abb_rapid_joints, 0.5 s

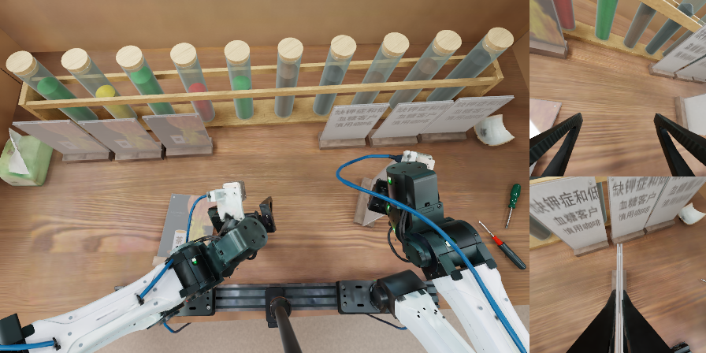R joints 16 48 39 -47 21 26, 232 -248 179, 60 -21 -77, -30 -95 2, 6. L joints -60 60 23 -9 -30 -54, 211 59 122, 74 -26 -62, -3 -94 35, 93. Camera 62 27 786, 31 -1 -95, -2 -100 0
T_ROB_R: MoveAbsJ [16.3,48.1,39.2,-47.0,20.8,25.9], vmax, fine, tool0;
T_ROB_R: g_MoveTo 6.3;
T_ROB_L: MoveAbsJ [-60.1,60.1,22.7,-8.8,-30.1,-53.9], vmax, fine, tool0;
T_ROB_L: g_MoveTo 92.6;

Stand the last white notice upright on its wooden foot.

T_ROB_R: MoveAbsJ [16.1,48.9,38.5,-46.5,18.8,26.0], vmax, fine, tool0;
T_ROB_R: g_MoveTo 39.7;
T_ROB_L: MoveAbsJ [-37.8,51.3,28.4,-28.9,0.7,-58.5], vmax, fine, tool0;
T_ROB_L: g_MoveTo 93.2;
